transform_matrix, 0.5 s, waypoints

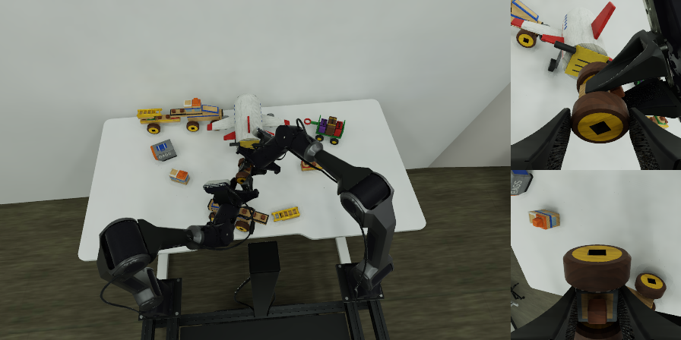R 334 20 175, 3 56 -83, -22 -81 -55, 31. L 296 35 177, 89 -33 -32, -15 -87 48, 51. Camera -145 19 1007, 50 -3 -87, -7 -100 -1
right matrix: 0.975 -0.219 0.030 0.334 -0.198 -0.806 0.558 0.020 -0.099 -0.550 -0.829 0.175; gripper: 0.031
left matrix: 0.430 -0.147 0.891 0.296 0.379 -0.866 -0.326 0.035 0.819 0.478 -0.317 0.177; gripper: 0.051

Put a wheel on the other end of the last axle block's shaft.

right matrix: 0.975 -0.221 0.025 0.329 -0.197 -0.808 0.556 0.020 -0.103 -0.547 -0.831 0.177; gripper: 0.044
left matrix: 0.424 -0.162 0.891 0.293 0.365 -0.870 -0.332 0.038 0.829 0.466 -0.310 0.178; gripper: 0.010
